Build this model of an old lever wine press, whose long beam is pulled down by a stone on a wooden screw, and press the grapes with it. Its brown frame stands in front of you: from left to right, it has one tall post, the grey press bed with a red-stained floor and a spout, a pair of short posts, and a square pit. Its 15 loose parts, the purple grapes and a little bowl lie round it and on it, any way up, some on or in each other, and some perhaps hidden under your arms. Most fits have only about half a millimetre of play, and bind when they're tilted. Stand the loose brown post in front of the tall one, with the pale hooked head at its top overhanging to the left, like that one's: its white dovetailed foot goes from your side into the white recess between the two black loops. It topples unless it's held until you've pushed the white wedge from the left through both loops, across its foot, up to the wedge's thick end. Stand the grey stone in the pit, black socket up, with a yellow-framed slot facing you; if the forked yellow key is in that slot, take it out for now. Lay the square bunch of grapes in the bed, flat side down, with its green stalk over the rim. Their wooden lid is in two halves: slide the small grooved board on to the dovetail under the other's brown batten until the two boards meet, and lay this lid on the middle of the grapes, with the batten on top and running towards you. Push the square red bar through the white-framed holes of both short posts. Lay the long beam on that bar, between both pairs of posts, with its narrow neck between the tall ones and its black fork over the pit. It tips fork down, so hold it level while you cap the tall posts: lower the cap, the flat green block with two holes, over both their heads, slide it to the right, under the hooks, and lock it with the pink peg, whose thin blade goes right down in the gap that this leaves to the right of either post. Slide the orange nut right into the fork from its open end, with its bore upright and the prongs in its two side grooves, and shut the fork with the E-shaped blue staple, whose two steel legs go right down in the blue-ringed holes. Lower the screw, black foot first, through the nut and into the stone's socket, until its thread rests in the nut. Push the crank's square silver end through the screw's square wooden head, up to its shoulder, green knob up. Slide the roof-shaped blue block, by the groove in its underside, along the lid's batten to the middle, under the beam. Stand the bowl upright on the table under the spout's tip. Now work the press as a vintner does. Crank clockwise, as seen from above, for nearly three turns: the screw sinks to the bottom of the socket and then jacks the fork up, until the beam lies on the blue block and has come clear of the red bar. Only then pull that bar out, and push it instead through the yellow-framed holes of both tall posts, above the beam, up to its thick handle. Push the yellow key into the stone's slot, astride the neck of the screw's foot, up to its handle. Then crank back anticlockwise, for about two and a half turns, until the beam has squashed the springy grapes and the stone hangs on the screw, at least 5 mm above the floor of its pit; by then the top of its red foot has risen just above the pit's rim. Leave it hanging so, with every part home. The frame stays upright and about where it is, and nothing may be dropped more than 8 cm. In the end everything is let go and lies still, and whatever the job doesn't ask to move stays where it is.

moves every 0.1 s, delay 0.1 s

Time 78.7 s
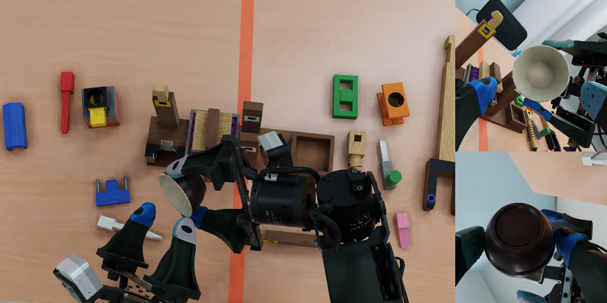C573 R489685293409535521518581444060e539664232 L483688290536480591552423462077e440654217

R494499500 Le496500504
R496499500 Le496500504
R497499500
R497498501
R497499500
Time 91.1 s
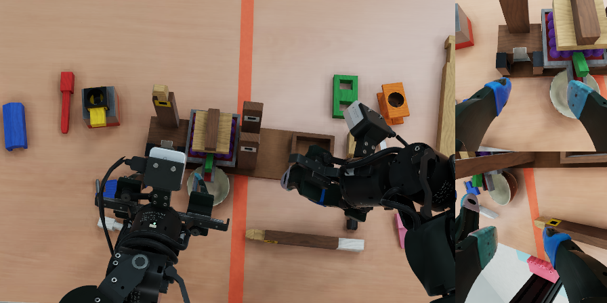C573 R525700299440578518576563482038e565658240 L476713308512563576599497486051e445661228

L468501512510491499500
L467502511509491500500
L468503510508491499500
L470503511508491498500
L473503510508492498500
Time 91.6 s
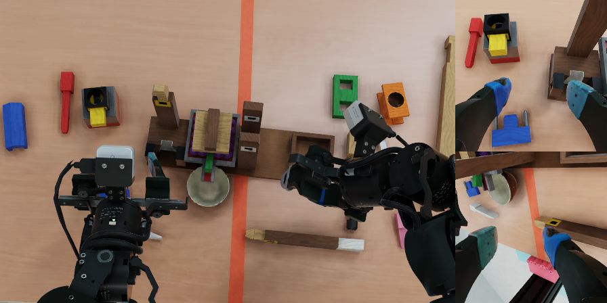C573 R525700299440578518576563482038e565658240 L461713314502549587600495500051e445661227

L483502507505495499500
L489502509503496500500
L492502512503497499500
L492502512503498499500
L492503509502498500500
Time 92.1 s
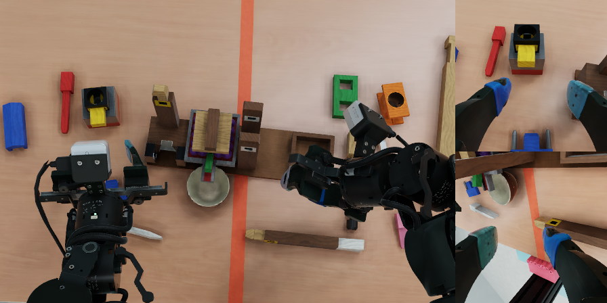C573 R525700299440578518576563482038e565658240 L455714319497543590600493506051e447662229

L494503507
L495502507502498499500
L495501507
L496502507
L496501507502499500500
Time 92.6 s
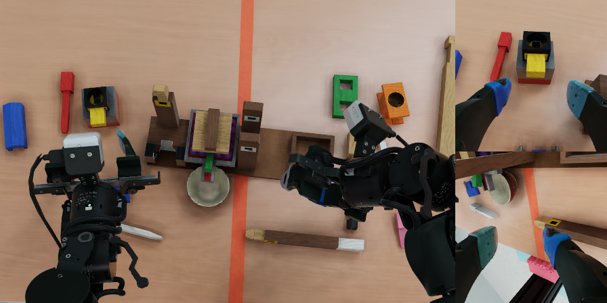C573 R525700299440578518576563482038e565658240 L453715321496542591599493508051e448662232

L497500504
hold
hold
hold
L500504507499499499500
L500507514498500500500
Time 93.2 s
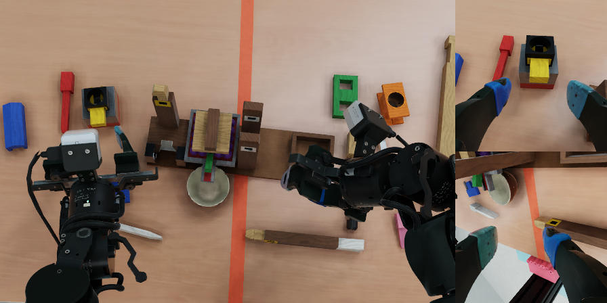C573 R525700299440578518576563482038e565658240 L452716323495540591599493509051e448663234

L499507516498500500500
L499507513
L500506509
L500504507498500499500
L500503503499500499460
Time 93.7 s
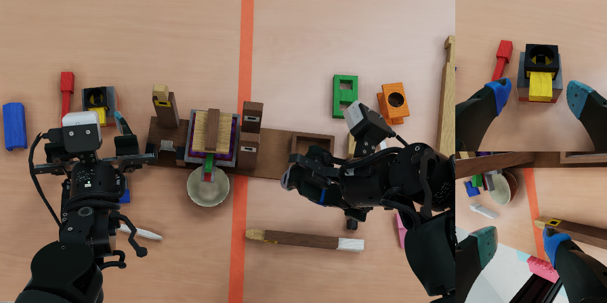C573 R525700299440578518576563482038e565658240 L451718330494542591599493510051e450664240

L501501501499500500460
L501502499499500500464
L501500500500500500482
L501501500500500500482
L501500500500500500482
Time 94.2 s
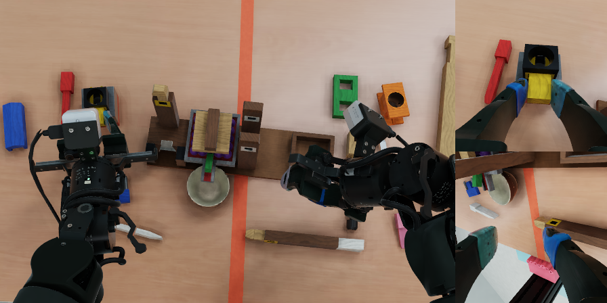C573 R525700299440578518576563482038e565658240 L451719330494543590599492510019e450664240

L500500496
L499499492500500501490
L499499488
L500500486
L500500485
L501499486
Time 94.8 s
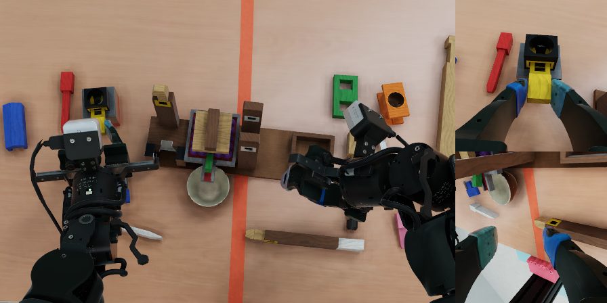C573 R525700299440578518576563482038e565658240 L452719325494543590599492510019e450664237

L501500488
L500500493
L499500494
L499499493
L499499491
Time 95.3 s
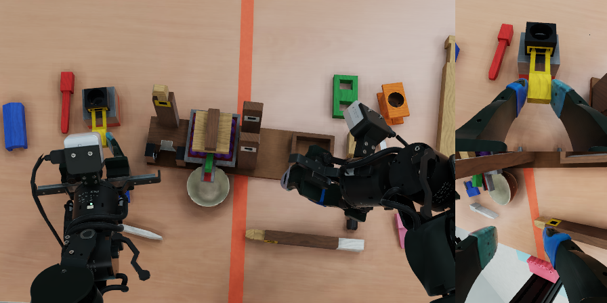C573 R525700299440578518576563482038e565658240 L453719321494543590599492510019e449663233

L499499492
L499499493
L499499496
L498499498
L498499499
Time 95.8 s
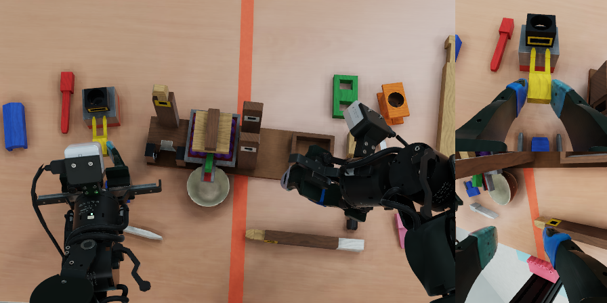C573 R525700299440578518576563482038e565658240 L453719318494543590599492510019e449663231

L498499499
hold
L498499500
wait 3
L507499489501505505490
L514497478502509510490
L519499472502512512490
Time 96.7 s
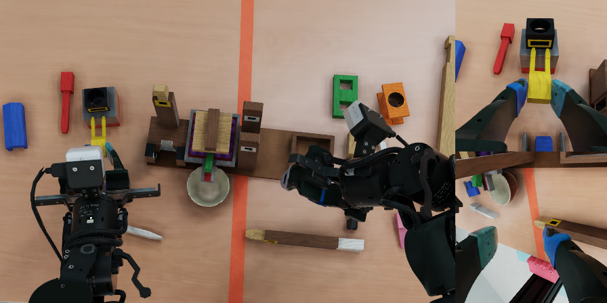C573 R525700299440578518576563482038e565658240 L453717316495541591600498506019e448662229

L520497474502513512490
L520496477502513513490
L520496477503513513490
L521497477503513513490
L520498477502513514490
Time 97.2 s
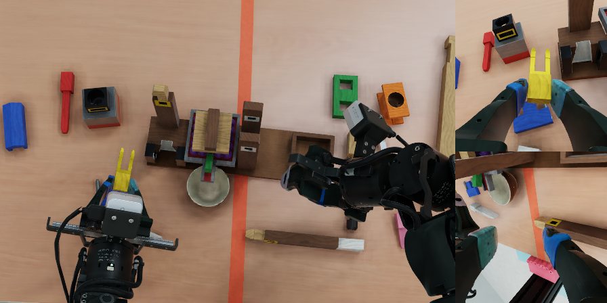C573 R525700299440578518576563482038e565658240 L463714304508535593595525482019e445659222

L520498477502513513490
L519499477502513513490e504495486
R487501493500505501500 L517502477501512513490e508496485
R473502486501510503500 L513504479501509511490
R470502482500508505500 L509502485501506508490
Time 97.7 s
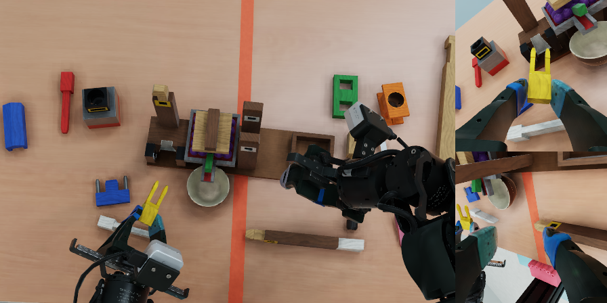C573 R522700297441577524574564477038e563659237 L472712294522533592580548464019e445656216

R471503481500508505500 L511503486501507508490
R470504483501510504500 L514503483500509510490e509497489
R470503481499508505500 L513504484500508509490e512497487
R472503482499509504500 L510506493500504506490
R474503485501510503500e473500474 L512505502501504506490
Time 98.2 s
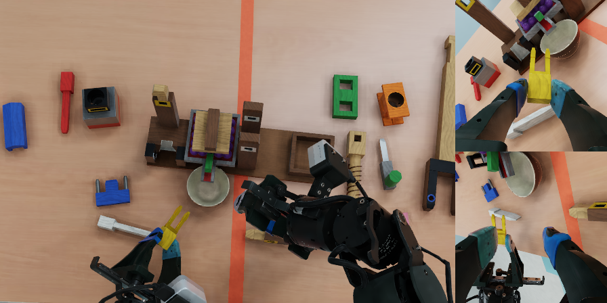C573 R509702291441573533566568468038e554661227 L479712287529534590567559456019e447655213

R473502483500508504500e474498476 L512505505501503505490
R482501488499506503500 L510503504501502502490e514503499
R486504496500503502500 L504503502e513501496
R488507500500502501500 L498502501
R489508500500502501500 L499503498
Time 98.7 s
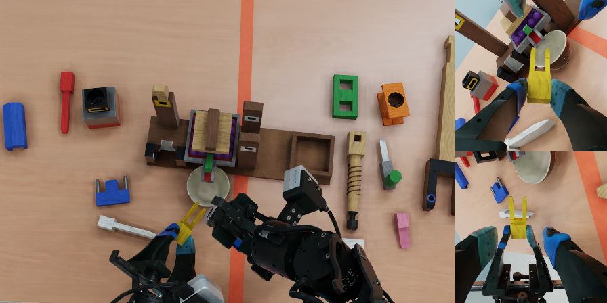C573 R500704286442571540559570460038e545661220 L483713289531533589562564455019e451656213

R490506501 L500502498
R491505501e501501504 L499502499
R492504501500501501500e503501505
R494504501 Le507499496
R495505500500501500500 Le508499496
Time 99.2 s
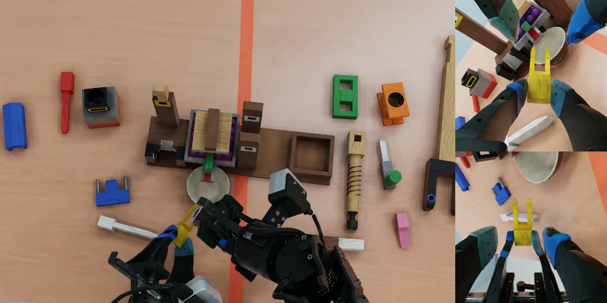C573 R496707287442570542557571460038e543661221 L483713289531533589562564454019e452656213

R495504501
R495501500
R497499500e503500502
R498499500e504500502
hold
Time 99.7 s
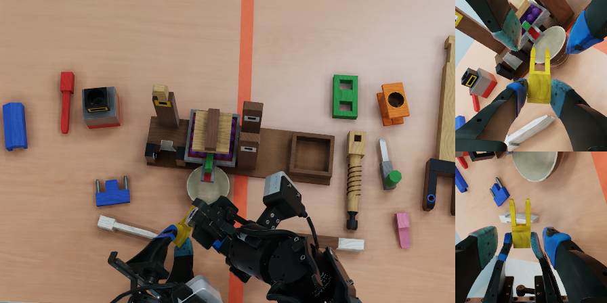C573 R495708287442570543557572459038e543661221 L483714289531533589562564455019e453656212

hold
hold
hold
hold
R496504503
R493507505
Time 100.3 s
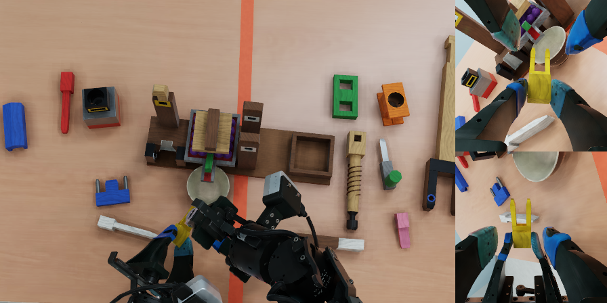C573 R495708287443570542557571459038e543662222 L483714289531533589562564455019e453656212

R491507505
R494504503
R495504502e505502507
R495504503e506502508
R496506503
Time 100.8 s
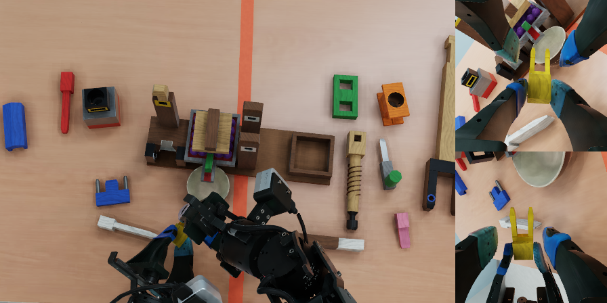C573 R492711289442570543556572459038e542662225 L483714289531533589562564455019e453656212

R497505502
R496504501
R494502502
R496501502501500501462
R498500501501500501462e503500503
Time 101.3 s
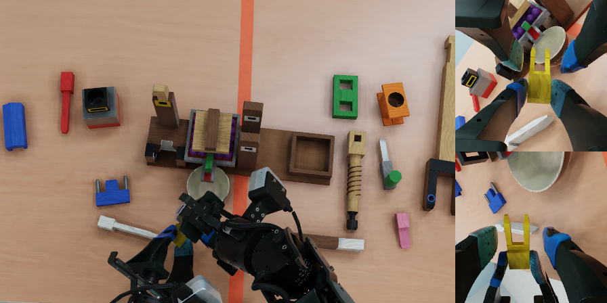C573 R491713290443570542557571459031e542663227 L483714289531533589562564454019e453656212

R499500500501500501476e504500502
R499500500500500500481
R499499500500500500481
R499499500500500500481
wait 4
L500500500500500500517
L500500500500500500517
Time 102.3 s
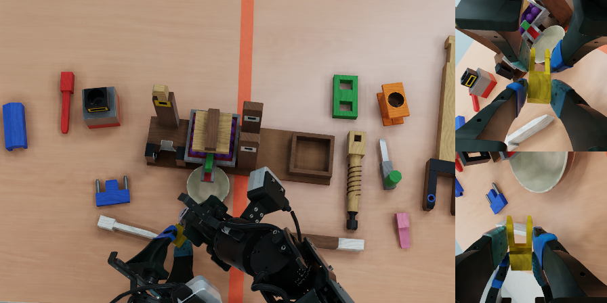C573 R490713290443570543557572460019e543663227 L483714289531534589562564454021e453656212

L500500500500500500514
hold
hold
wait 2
L498498495
L497496490
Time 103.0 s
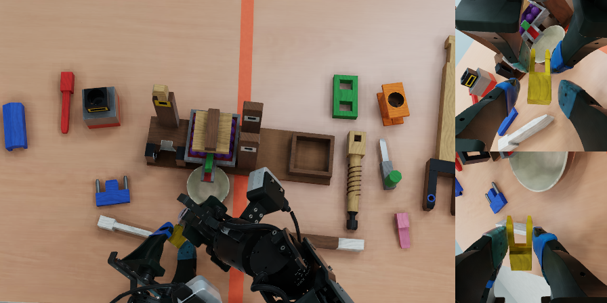C573 R490713290443570543557571459019e543663227 L483714288531534589562564454035e453656211

L497497490
L496497493
L496497494
L496497493
L496497493e504495492
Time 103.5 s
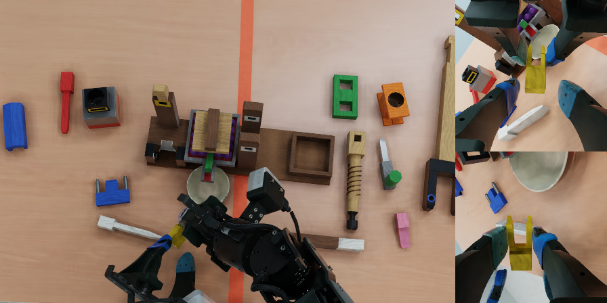C573 R490713290443570543557571459019e543663227 L482712284532534589562563454035e452654209

L495497494e504495492
L496498494
L498498497
hold
hold
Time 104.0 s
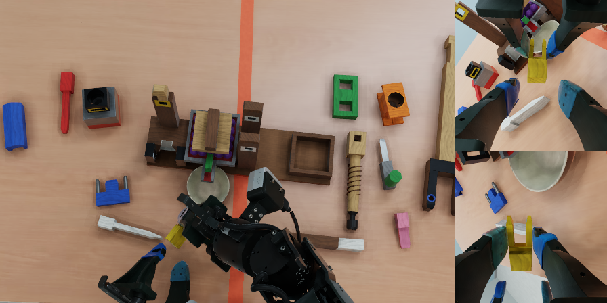C573 R490713290443570543557571459019e544663228 L481712281531534589562563454035e453652206

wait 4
R509494503498495495490 L499499497
R519489505496489490490 L499497493
R524484512498487489490 L493498506496495495530
R523484511498487489490 L485500521493489491530
R524486509497487488490 L481500531493486489518
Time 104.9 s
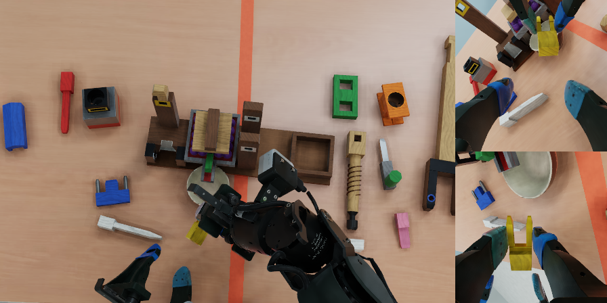C573 R497710291447580530570561463019e550663234 L479711281529537588567558454054e453651205

R524488509497487488490 L482500533493486489500
R526493510497487487490e506497521 L483500532492486489500
R526496509495488488490 L484499532493486489500
R528501511496488488490 L484499531493486489500
R529506510496487488490 L484500531493486489500e498511518
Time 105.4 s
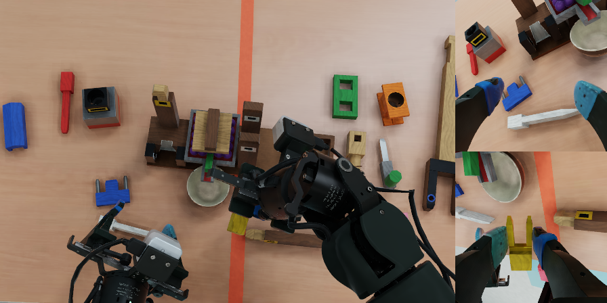C573 R509705295460591512588541477019e556661246 L470713295515546587586538465064e455655210

R526511507496486488490 L483500531493486489500e495511520
R525514507496487487490e499494520 L485499532493488490500
R522517506495487487490e494495519 L486500531493488489500
R518518505494487488490 L483499532493486489500
R517520505495486488490 L484501530492486489500
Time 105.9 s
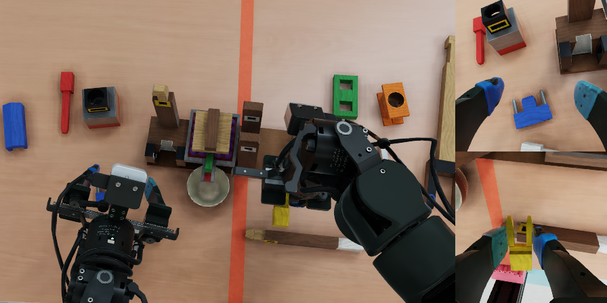C573 R521712299481598495598518498019e557657258 L461715310503558581598514486064e455661221

R518521505495487487490 L484502530492486489500e497509530
R513521503495490490490 L485503528492487489500e494507531
R509519502497492493490 L486502525494490492500
R507516502498494495490 L490502519495492493500
R504511501499497497490 L493505515496495496500
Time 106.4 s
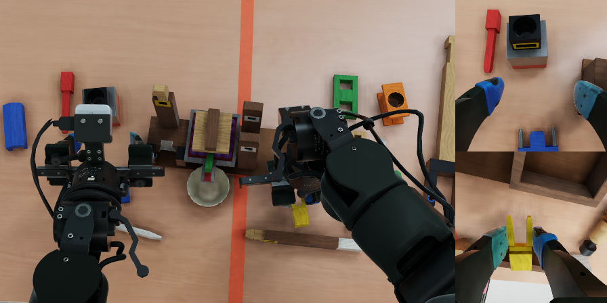C573 R527722300498599486599504513019e552656265 L454716322498568573600497506064e456664233

R501507501 L497507512498497497500
R500506500 L499507510498497497500
R499505499e501497505 L498506508498498498500e493500512
R499504499e502497505 L499504508499498498500e492499511
R503503501 L498505507
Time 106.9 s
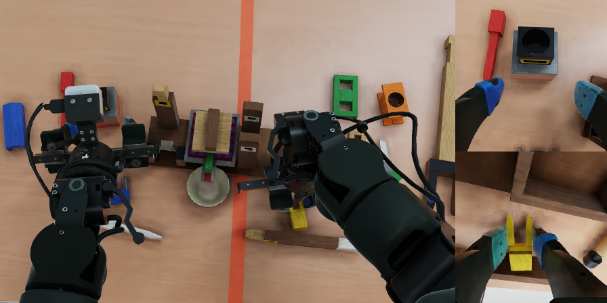C573 R525724300498599486599504515019e550655266 L453719326497570571599493511064e456665239

R504504501 L499504507499499499500
R502504500499500500490 L499504507
R501502500 L499502505
L500501503
hold
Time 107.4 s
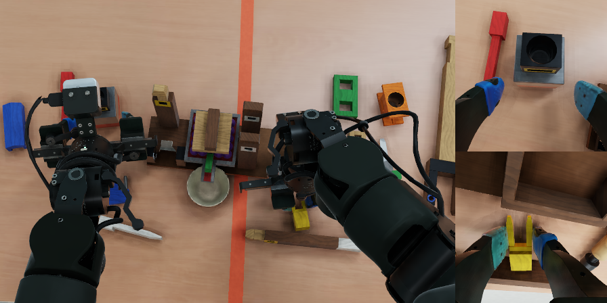C573 R527725300499599485599504514019e550655267 L452721328496571570599493512064e455665242

L501500502
L501499502
hold
hold
hold
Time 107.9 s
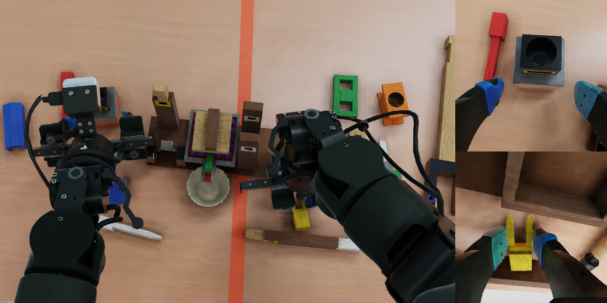C573 R527725300499599485599504514019e550655267 L452721329496571570599493512064e455665243

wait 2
R500501501501500500514
R500501501501500500514
R501501501501500500512
R503501500
R503501499
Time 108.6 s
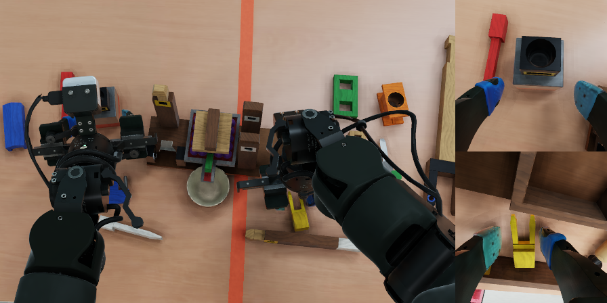C573 R526725301498599486599505514031e550655267 L452721329496571570599493512064e455665243

R503501499
R503501499
R503493498 L500506505
R504484497 L499511510
R499478497 L499512511
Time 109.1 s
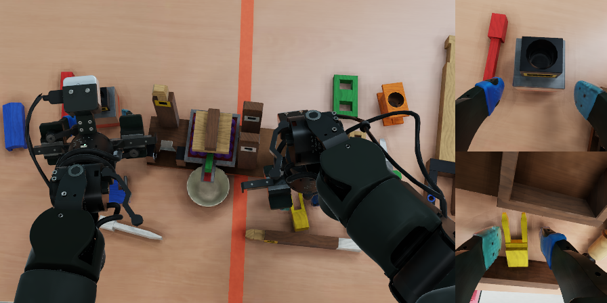C573 R529723300500599486599502513032e552655266 L451723331496571570599493512064e455665245

R493476498 L499511509500500499500
R494476498500499501500 L502508505
R495477499 L501505503
R495483501 L502503502
R495490503 L502501502501500499460
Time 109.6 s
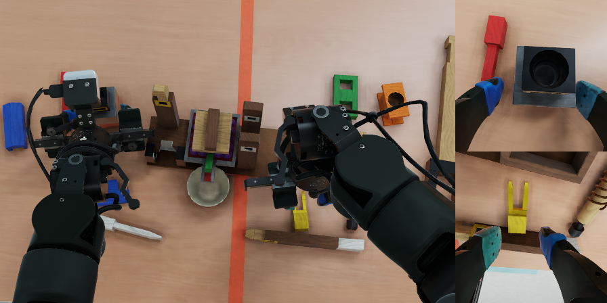C573 R528715299500599486599502514032e557654265 L450726333496571570599493512064e455664250

R497495501e503496505 L503500501501500499460e496499501
R497497500e503496504 L502500500500500499460e496499500
R497497502 L502500500500501500460
R496497502 L502500500500500500460
R495497501 L501500500500500500460
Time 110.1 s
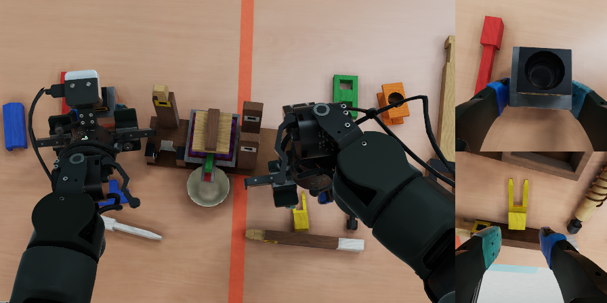C573 R528713299500599486599502514032e558653266 L451726334497571571599492512048e455664250

R496497501 L499496497
R497498500 L497493495499500501490
R498499500 L497492498
L497491500
L498489501
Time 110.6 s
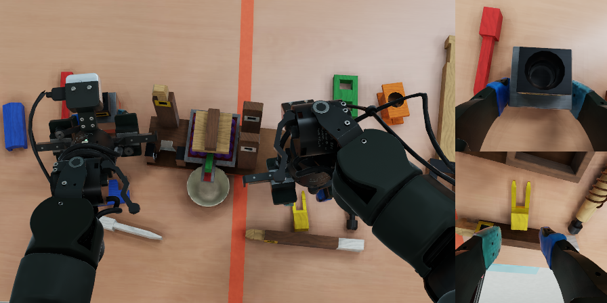C573 R528713300499599486599503514032e559652267 L452726331498573568599492511048e454664248

L498488501
Re504495505 L498488501
Re504494505 L498488501
R504501503 L498489502
R502501501 L497492503
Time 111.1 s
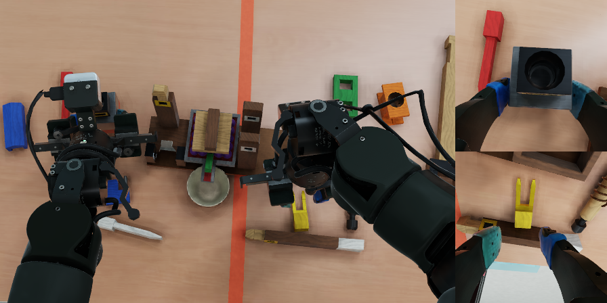C573 R527713299499599486599503515032e559651268 L452722330498573568599492511048e453664245

L496494503
L497495503
L497495503
L497495503
L497495503
